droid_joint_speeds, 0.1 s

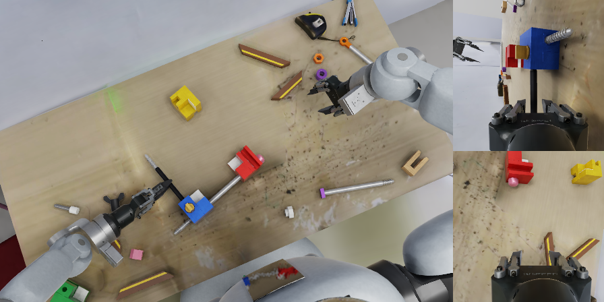R joints -53 15 -10 108 -10 -7 -50, 391 -317 138, 27 28 -92, 92 20 33, 49. L joints 20 -38 88 -73 46 -14 -46, 369 109 40, 25 -90 -35, -13 32 -94, 30. Camera 145 41 1239, 20 -9 -98, -42 -91 0

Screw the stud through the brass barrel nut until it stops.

[0.00, 0.00, 0.00, 0.00, 0.00, 0.00, 0.00, 0.51, -0.29, 0.23, 0.01, -0.57, -0.07, 0.06, 0.66, 0.70]
